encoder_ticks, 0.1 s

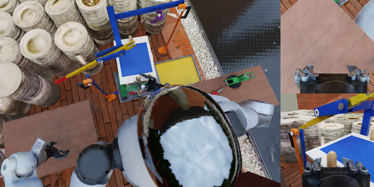R joints -69 37 -18 125 29 -5 17, 356 -15 565, 71 61 -34, 65 -76 1, 55. L joints 149 -52 -99 -122 -7 25 65, 86 500 556, 10 -10 -99, -69 -73 0, 89. Camera 50 58 1474, 22 -6 -97, -28 -96 0
1269,2467,1838,3469,2382,1993,2247,55,3738,1462,925,657,1969,2336,2789,89

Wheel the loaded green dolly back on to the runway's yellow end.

1268,2488,1849,3460,2373,1979,2235,56,3738,1462,925,657,1969,2336,2789,88
